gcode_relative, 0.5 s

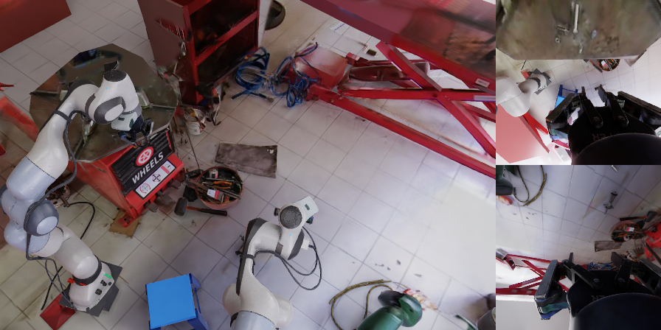R 349 -432 -99, 49 -1 -87, -1 100 -2, 88. L 413 210 60, 2 -1 -100, 77 -64 2, 37. Camera -377 -455 1252, 55 16 -82, 28 -96 0

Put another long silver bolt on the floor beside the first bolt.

T2 G91 G1 X43.8 Y94.7 Z-10.6 A0.4 B0.0 C-2.0 S36.4
